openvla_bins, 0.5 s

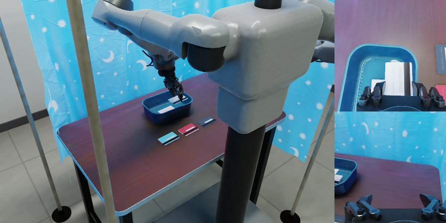R 380 -203 1424, -63 18 75, 63 -44 64, 89. L 50 -67 1435, 26 65 72, 63 44 -63, 53. Camera 865, 0 -82 -57

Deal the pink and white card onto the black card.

128 128 128 128 128 128 255 213 165 113 128 127 128 131
